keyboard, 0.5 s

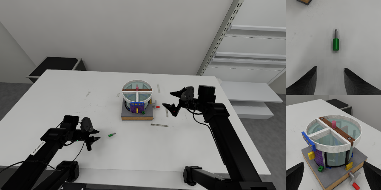R 151 484 380, -76 38 53, 57 0 82, 87. L -241 678 253, 55 77 31, 50 -1 -87, 37. Camera 739, 3 77 64, 100 -3 0

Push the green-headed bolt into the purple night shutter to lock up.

L> d13 f11 w2 i1 e1 l3
